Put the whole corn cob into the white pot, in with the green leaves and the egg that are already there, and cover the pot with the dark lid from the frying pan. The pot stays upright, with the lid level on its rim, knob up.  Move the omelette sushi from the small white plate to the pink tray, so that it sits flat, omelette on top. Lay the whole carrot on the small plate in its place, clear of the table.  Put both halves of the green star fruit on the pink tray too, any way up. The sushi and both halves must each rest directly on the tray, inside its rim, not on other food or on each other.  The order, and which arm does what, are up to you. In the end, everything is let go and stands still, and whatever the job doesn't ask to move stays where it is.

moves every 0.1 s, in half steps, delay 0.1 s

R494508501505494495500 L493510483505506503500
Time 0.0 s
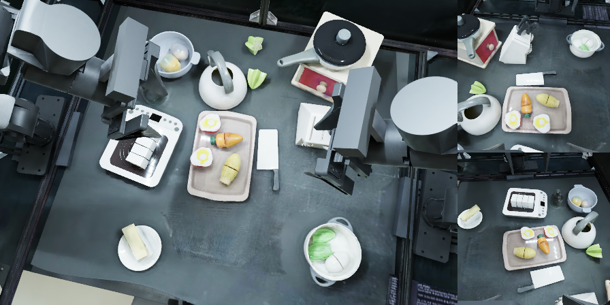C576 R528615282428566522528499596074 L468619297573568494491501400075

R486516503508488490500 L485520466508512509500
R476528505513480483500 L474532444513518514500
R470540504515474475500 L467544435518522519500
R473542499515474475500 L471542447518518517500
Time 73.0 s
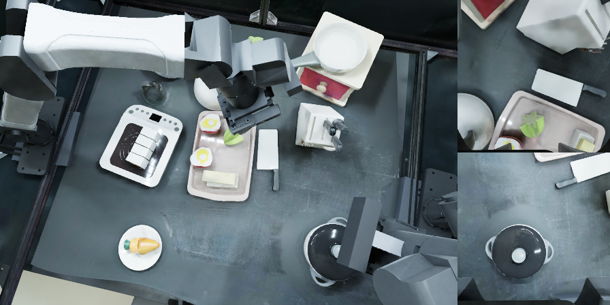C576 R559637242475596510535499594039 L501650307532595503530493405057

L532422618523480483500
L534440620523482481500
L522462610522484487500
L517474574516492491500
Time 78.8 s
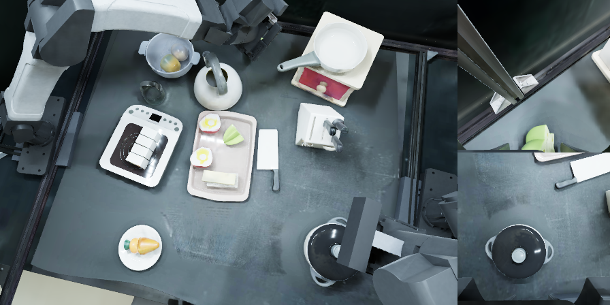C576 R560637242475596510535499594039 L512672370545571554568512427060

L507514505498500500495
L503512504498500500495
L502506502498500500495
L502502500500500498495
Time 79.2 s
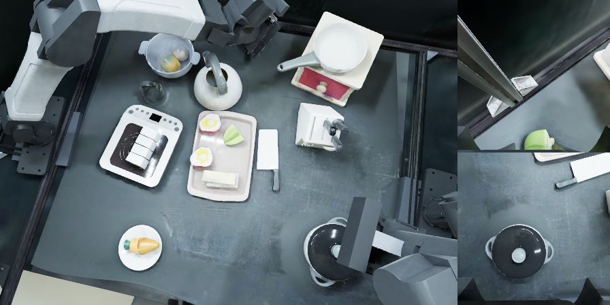C576 R560637242475596510535499594039 L513674371545571554568512428051

L502498500500500498495
L500500498500500500495
L497502496498500500495
L497500496500500500495
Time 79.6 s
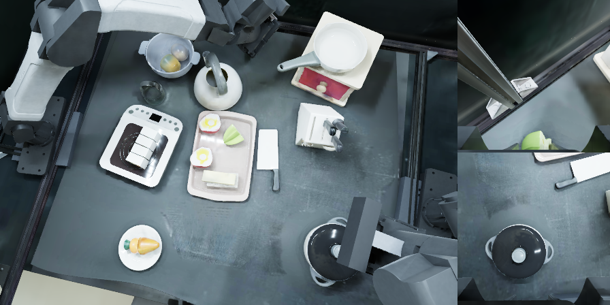C576 R560637242475596510535499594039 L513674371546571554568511427038

L498502498500500500495
L498502498500500500495
L498502498500500502495
L498502498500500502495
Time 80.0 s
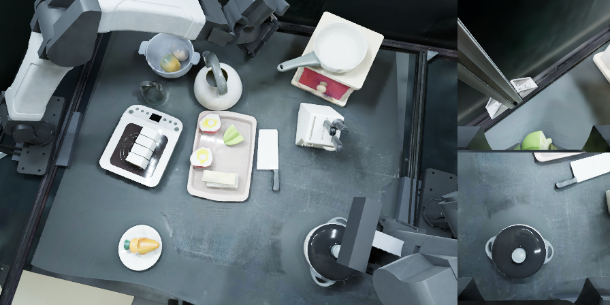C576 R560637242475596510535499594039 L513674371546571554568511427036

L498502498500500500495
L492482489500500500507
L484462483
L471424469499498504500
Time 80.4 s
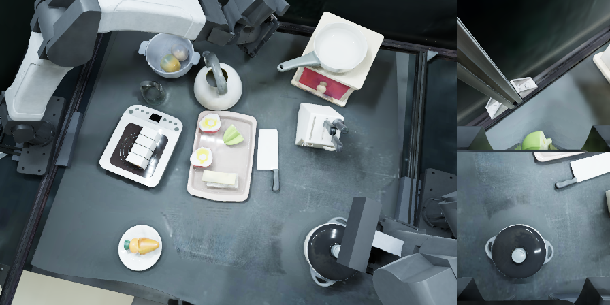C576 R560637242475596510535499594039 L513674371545571554568511428035

L459384459497498507500
L471340455498496502500
L498356468504496491500
L514340469505494487500
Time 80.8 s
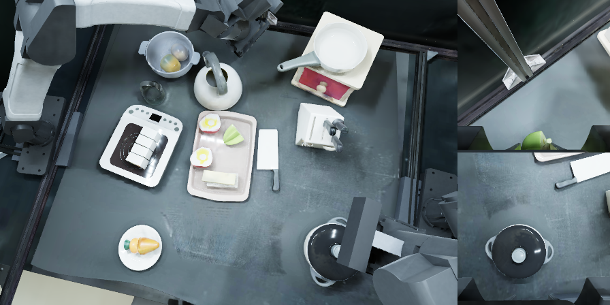C576 R560637242475596510535499594039 L504663364536579550568515428035

L505344446503492495500
L499338425502490500500
L517368444506492489500
L521406441507492486500
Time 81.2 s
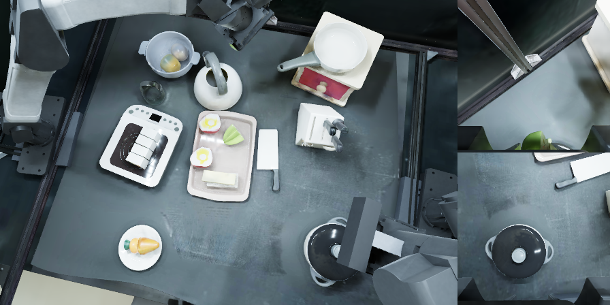C576 R560637242475596510535499594039 L504644354531581549568517429035

L500446437505490497500
L490452429505488503500
L503454442505492497500
L510474437507492495500
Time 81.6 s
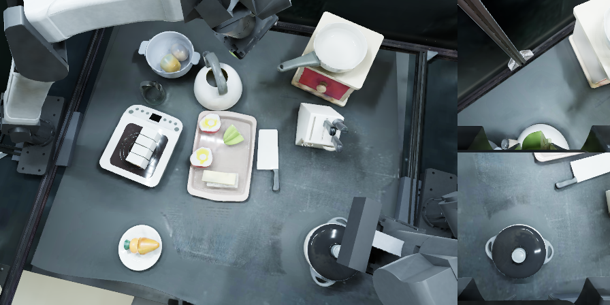C576 R560637242475596510535499594039 L501638345527582550570519431035

L499498433506490501500
L493506422507488505500
L499504435506490501500
L503510434507490496500
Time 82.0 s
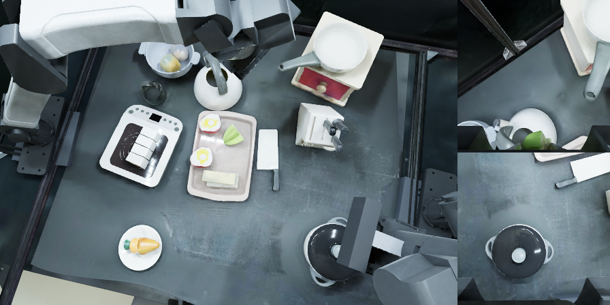C576 R560637242475596510535499594039 L500638331523582552571522433035

L499514435507490496500
L490524429508488500500
L486528440507492505500
L485538438509492502500
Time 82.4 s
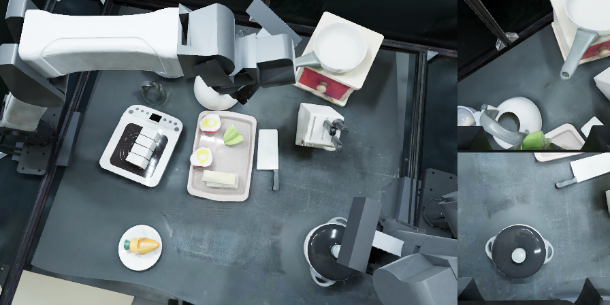C576 R560637242475596510535499594039 L501639322524581554574521436035

L485548438508490500500
L484552430510490498500
L490536441509494494500
L491536443508494490500
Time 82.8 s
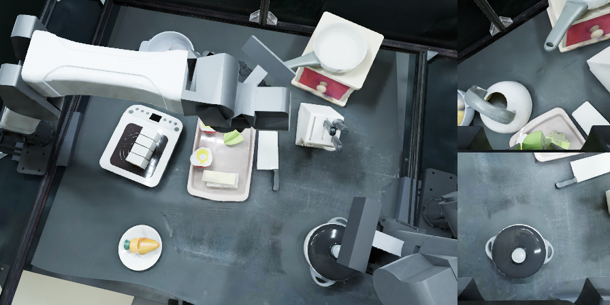C576 R560637242475596510535499594039 L499646311522579557575523438035

L489536445507494486500
L487532445507494486500
L487516445507496484500
L493504456504498481500
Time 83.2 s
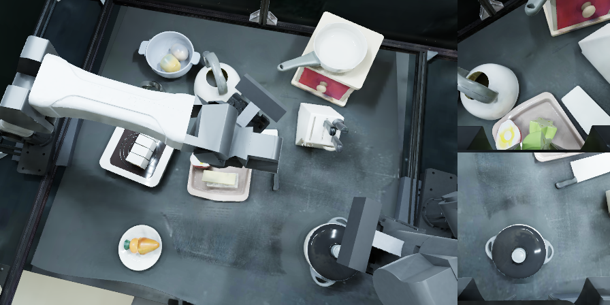C576 R560637242475596510535499594039 L498656300524577559577522440035

L494500471504498481500
L492492481502498481500
L495482483502498481500
L495476485503500483500
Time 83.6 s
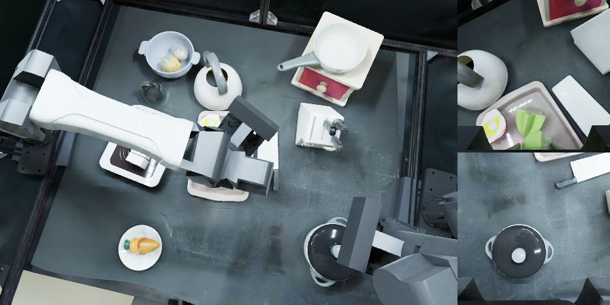C576 R560637242475596510535499594039 L497662296528575560579517441035

L495476485503500485500
L495478485504502487500
L495478485504502487500
L495478485502502487500
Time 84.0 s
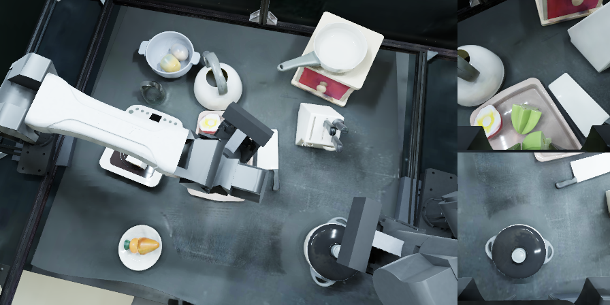C576 R560637242475596510535499594039 L497664294531574560579514441035

L496474489502500489500
L497468495502500489500
L497466496502500491500
L497468496502502491500
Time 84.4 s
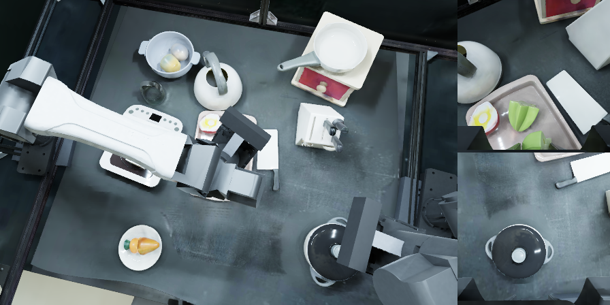C576 R560637242475596510535499594039 L497665293532573560580513441035

L497466496502502491500
L497466496503502493500
L499470496503502493500
L498482498
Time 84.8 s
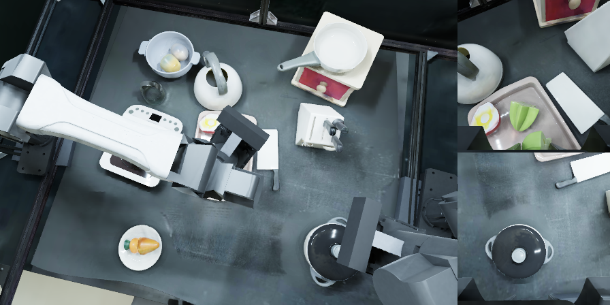C576 R560637242475596510535499594039 L497662292534572560580511441035

L496496501
L496504501
L498506500
L498504500
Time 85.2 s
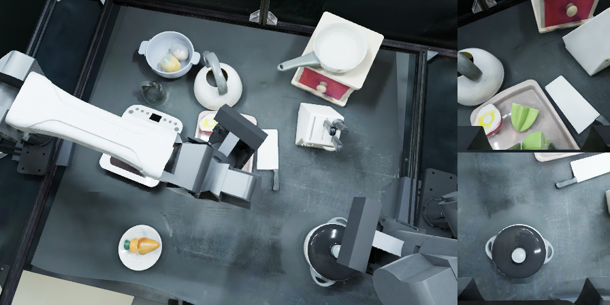C576 R560637242475596510535499594039 L497660292536571561580511441035

L498504500
L500504500
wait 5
L500524500
L500546500
L496562501
L491570504501500506500
L493566504502500508500
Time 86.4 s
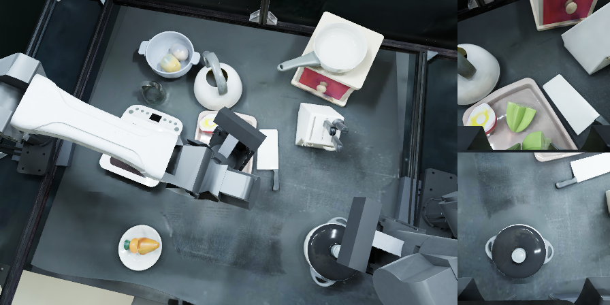C576 R560637242475596510535499594039 L498664292538570560580507441035

L491566504502500510500
L489554504502500510500
L489544504502500510500
L491534504502500508500
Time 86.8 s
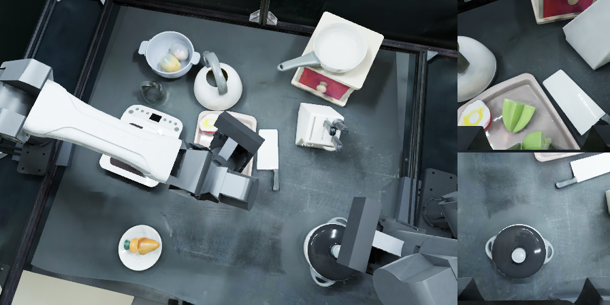C576 R560637242475596510535499594039 L498669292538570560580508441035

L493532504502500508500
L493532504502500508519
L493532504502500508519
L495528503501500506510
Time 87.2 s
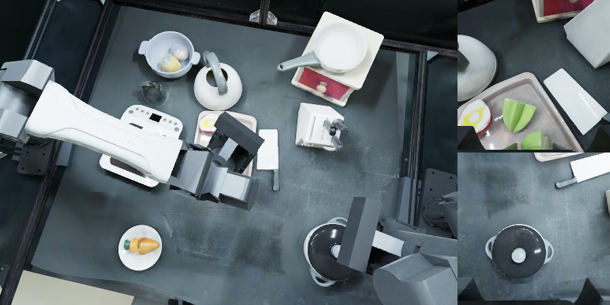C576 R560637242475596510535499594039 L497670292537571560580509441057

L496518501
L498508500
hold
hold
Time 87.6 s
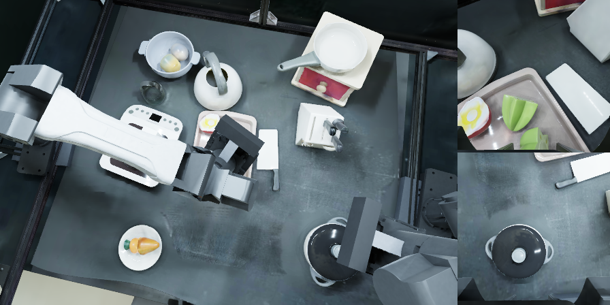C576 R560637242475596510535499594039 L496672292535571561580511441052

L500480500
L502458500
L499420496497504505500
L507378486492510502500
L501352465484520501500
L484338450476528503500
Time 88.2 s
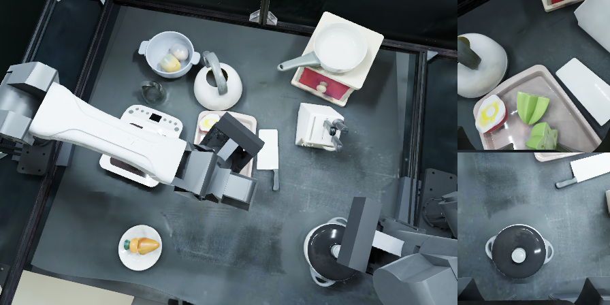C576 R560637242475596510535499594039 L491666293527575561576522438052

L491366457479522496500
L478374443477526496500
L454384436476532505500
L430382424474538511500
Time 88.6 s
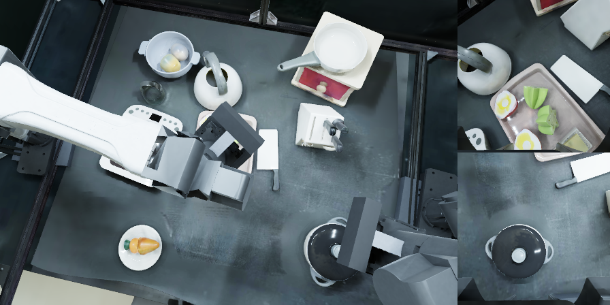C576 R560637242475596510535499594039 L484652288526581552566524429052

L428374416471540506500
L433384420469536500500
L438400427471532500500
L440414436476530501500
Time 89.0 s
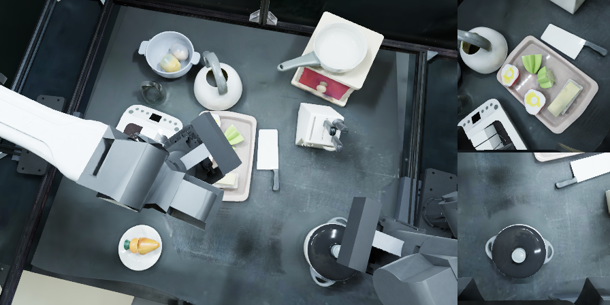C576 R560637242475596510535499594039 L473641278526588539551522417052

L437428439478528500500
L436432437475528499500
L429434439475528499500
L419452443478528502500
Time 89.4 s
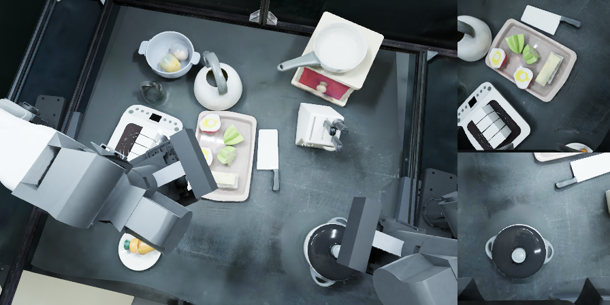C576 R560637242475596510535499594039 L462633267527593525537514408052

L420470449480528504500
L426480456483524505500
L442480463484520501500
L457484470484518499500
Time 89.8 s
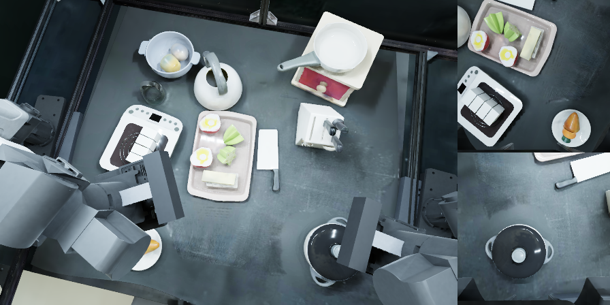C576 R560637242475596510535499594039 L452633261525595517525511404052

L467488476485514497500
L472490483487512498500
L475490487489512498500
L479488486489510496500
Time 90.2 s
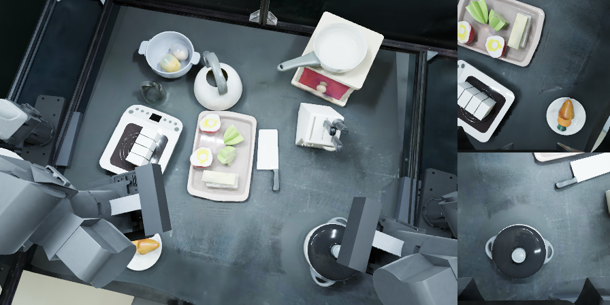C576 R560637242475596510535499594039 L448636257524596511519507402052

L479484488489510496500
L481484487491510496500
L482484489491510494500
L484482491491508494500
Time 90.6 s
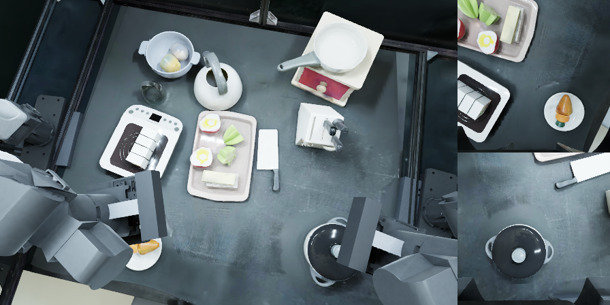C576 R560637242475596510535499594039 L446638255523597509515505401052

L487478495491506494500
L491474496493504493500
L493472495493502493500
L493472497493502493500
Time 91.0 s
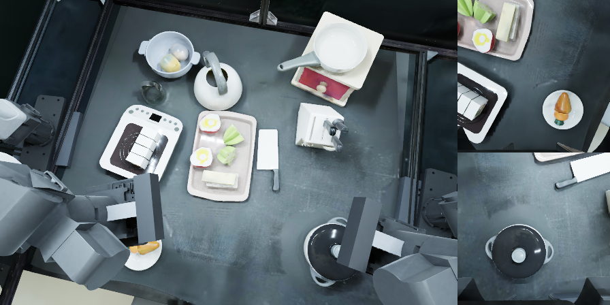C576 R560637242475596510535499594039 L445639255523597508514504401052

L493472497493502493500
L493476497495502495500
L496486499
hold
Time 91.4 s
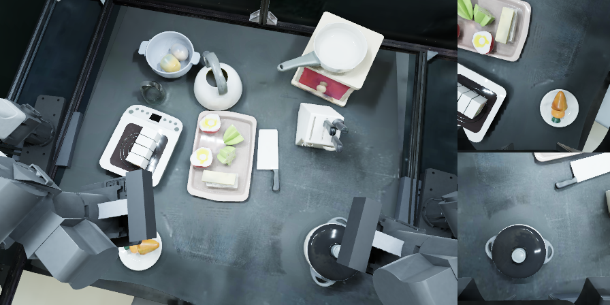C576 R560637242475596510535499594039 L444635255526596504513501401052

hold
hold
hold
hold
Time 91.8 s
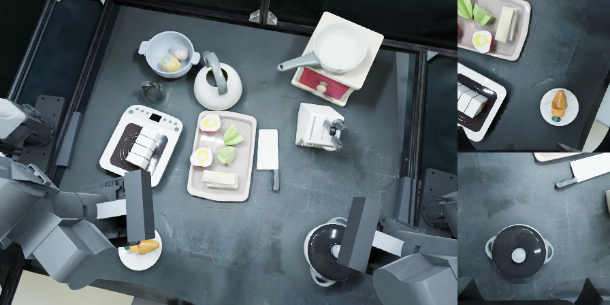C576 R560637242475596510535499594039 L444635255526597505513502401052

hold
hold
hold
hold
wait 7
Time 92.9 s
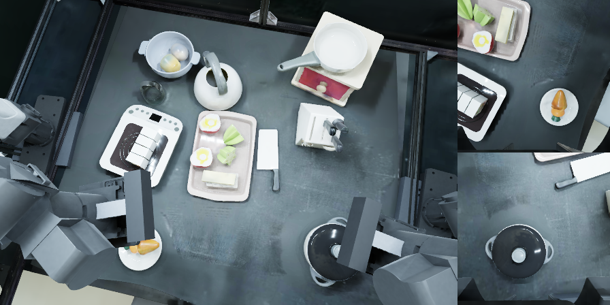C576 R560637242475596510535499594039 L444635255526596505513501401052

done
